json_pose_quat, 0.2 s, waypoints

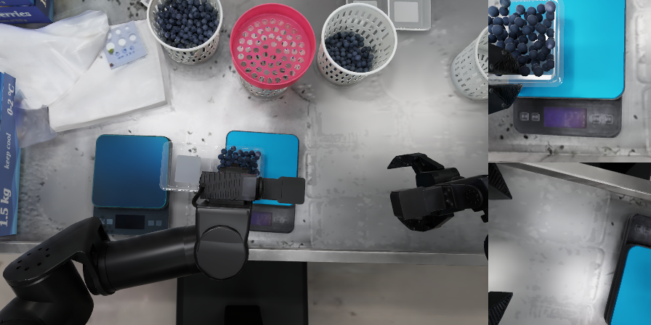R 322 -318 132, 2 18 -98, 98 19 6, 103. L 320 34 93, 0 0 -100, -100 5 0, 12. Camera 297 23 878, 11 -1 -99, 2 -100 2
{"right": {"position": [0.322, -0.318, 0.132], "rotation": [0.050, -0.632, -0.770, -0.077], "gripper": 0.103}, "left": {"position": [0.320, 0.034, 0.093], "rotation": [0.000, 0.691, -0.723, 0.000], "gripper": 0.012}}

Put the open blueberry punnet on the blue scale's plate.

{"left": {"position": [0.326, -0.002, 0.091], "rotation": [0.000, 0.688, -0.726, 0.001], "gripper": 0.000}}
